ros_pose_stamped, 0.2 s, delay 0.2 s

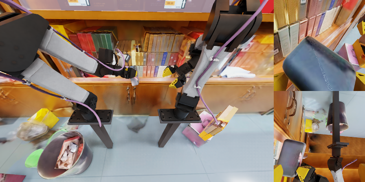R 181 -195 605, -9 75 -66, -98 -17 -6, 90. L 250 20 623, 47 -80 -37, -77 -58 26, 72. Camera -252 5 928, 73 -3 -69, -2 -100 1
right_pose: {position: {x: 0.1808, y: -0.1952, z: 0.6048}, orientation: {x: -0.704, y: 0.576, z: 0.300, w: 0.287}}
right_gripper: {position: 0.0896}
left_pose: {position: {x: 0.2504, y: 0.0201, z: 0.6228}, orientation: {x: 0.771, y: -0.303, z: 0.441, w: 0.345}}
left_gripper: {position: 0.0723}

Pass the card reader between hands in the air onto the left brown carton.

right_pose: {position: {x: 0.1887, y: -0.1412, z: 0.6378}, orientation: {x: -0.637, y: 0.591, z: 0.365, w: 0.335}}
right_gripper: {position: 0.0903}
left_pose: {position: {x: 0.2274, y: -0.0147, z: 0.6601}, orientation: {x: 0.707, y: -0.297, z: 0.517, w: 0.380}}
left_gripper: {position: 0.0318}
